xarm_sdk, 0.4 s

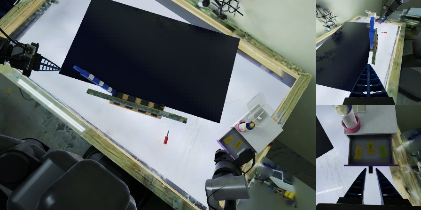R 415 -361 34, 49 -11 -87, -23 -97 0, 28. L 271 396 186, 41 -75 -53, -88 -48 1, 0. Camera 249 -66 927, 18 9 -98, 60 -80 4
right.set_servo_cartesian([415.4, -361.2, 33.7, -179.9, -30.0, -13.4])
right.set_gripper_position(233)
left.set_servo_cartesian([270.8, 396.2, 186.2, 179.4, -58.1, -60.7])
left.set_gripper_position(0)

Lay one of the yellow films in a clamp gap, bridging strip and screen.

right.set_servo_cartesian([416.1, -359.7, 66.5, -180.9, -28.4, -7.1])
right.set_gripper_position(240)
left.set_servo_cartesian([270.6, 396.1, 186.1, 179.5, -58.1, -60.8])
